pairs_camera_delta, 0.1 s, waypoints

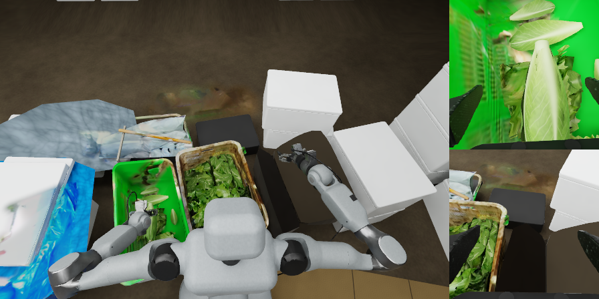R 324 -2 1321, -25 -36 90, 95 -26 16, 100. L -464 361 1450, -23 10 97, 97 -5 24, 100. Camera 1762, 2 -53 -85

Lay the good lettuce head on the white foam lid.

L: position x=+16 y=+35 z=+17 rotation rx=+0.3 ry=-4.6 rz=+6.0
